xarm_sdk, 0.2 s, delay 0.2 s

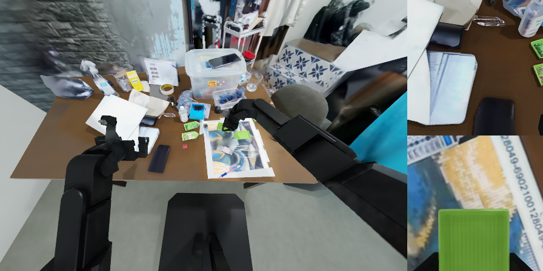R 600 -90 37, 9 33 -94, 96 -28 0, 50. L 421 280 202, 77 1 -64, 0 -100 -1, 99. Base. Camera 219 23 590, 50 0 -87, 2 -100 0
right.set_servo_cartesian([599.7, -90.0, 37.4, -179.8, -19.9, 73.5])
right.set_gripper_position(423)
left.set_servo_cartesian([420.5, 280.5, 202.1, -179.5, -50.0, -0.2])
left.set_gripper_position(843)
base.move(0.0, 0.0, 0.0)

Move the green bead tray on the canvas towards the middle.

right.set_servo_cartesian([599.9, -92.6, 37.1, -179.8, -19.8, 73.4])
right.set_gripper_position(329)
left.set_servo_cartesian([420.5, 280.5, 202.0, -179.5, -50.1, -0.1])
base.move(-0.1, -0.1, 0.0)
